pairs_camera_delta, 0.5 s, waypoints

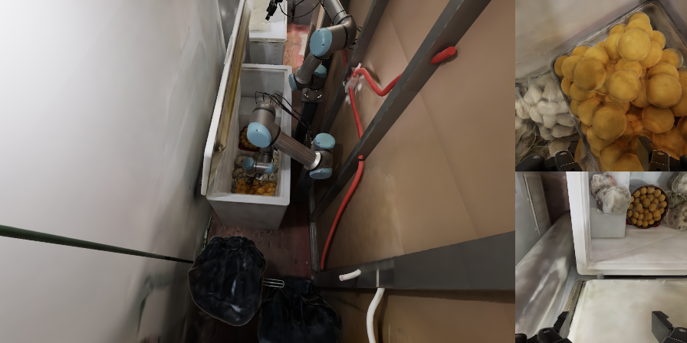R 61 -1020 1409, -49 35 80, -8 89 -44, 88. L -27 69 1618, 10 39 91, -50 81 -29, 63. Camera 1851, 0 -45 -89

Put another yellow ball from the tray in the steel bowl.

L: position x=+4 y=+8 z=-2 rotation rx=-0.1 ry=+0.1 rz=+0.0 grip=-1
